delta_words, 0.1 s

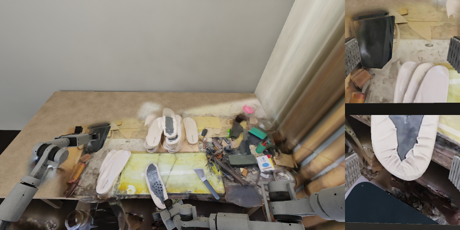R -35 917 267, -28 82 50, 88 1 48, 81. L -429 686 535, 1 69 72, 100 -3 1, 81. Base. Camera 967, 0 71 71, 100 0 0

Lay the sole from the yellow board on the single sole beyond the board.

R left 5 down 8 away 4 tipright 1 L down 1 tipaway 0 B500500500
